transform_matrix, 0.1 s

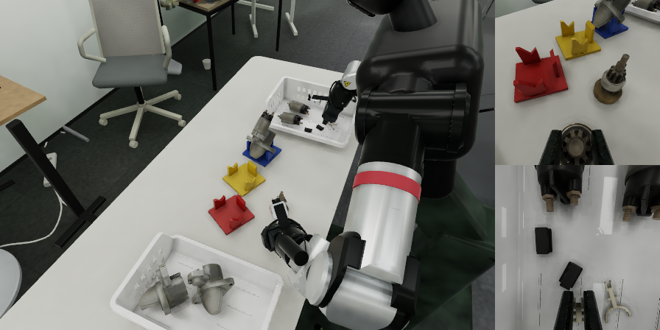R 215 -423 46, 25 3 -97, 12 -99 0, 8. L 190 211 97, 57 -56 -60, -69 -73 2, 28. Camera 41 691 913, 31 -61 -73, -89 -45 0
right matrix: 0.961 0.116 0.252 0.215 0.112 -0.993 0.031 -0.423 0.254 -0.001 -0.967 0.046; gripper: 0.008
left matrix: 0.446 -0.687 0.574 0.190 -0.404 -0.727 -0.556 0.211 0.799 0.016 -0.602 0.097; gripper: 0.028

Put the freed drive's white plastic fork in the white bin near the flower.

right matrix: 0.961 0.117 0.253 0.215 0.112 -0.993 0.031 -0.423 0.255 -0.002 -0.967 0.046; gripper: 0.000
left matrix: 0.447 -0.693 0.566 0.177 -0.430 -0.721 -0.543 0.223 0.784 -0.001 -0.620 0.092; gripper: 0.000
